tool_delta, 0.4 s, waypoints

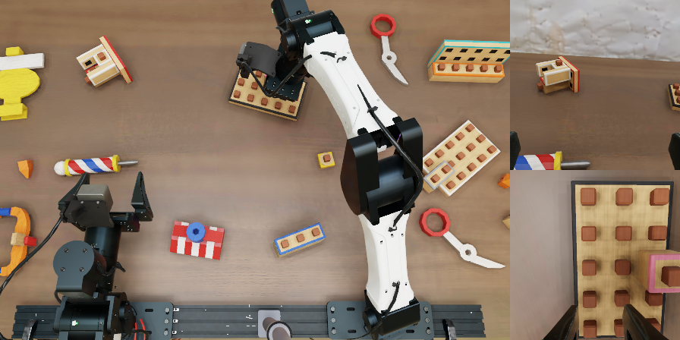R 49 809 430, -25 96 12, 30 -4 95, 31. L -245 738 210, 2 14 99, 100 -5 -1, 96. Camera 896, 1 96 29, 100 -1 0

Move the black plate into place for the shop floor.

R497493509504497500499
